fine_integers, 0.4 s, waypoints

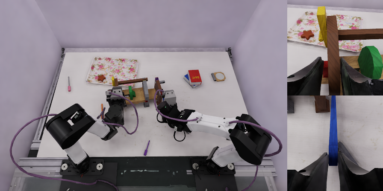R 254 -103 60, 73 5 -68, 12 -99 6, 14. L 343 155 125, 99 11 1, 11 -99 2, 31. Camera -189 24 952, 53 -1 -85, 0 -100 0
25411,-10342,6016,28652,2116,12619,1429,34335,15479,12478,-21603,-1389,-21812,3080

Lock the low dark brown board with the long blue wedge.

25011,-9300,6049,29348,2611,12422,0,34680,15337,12377,-21631,-1154,-21889,3036
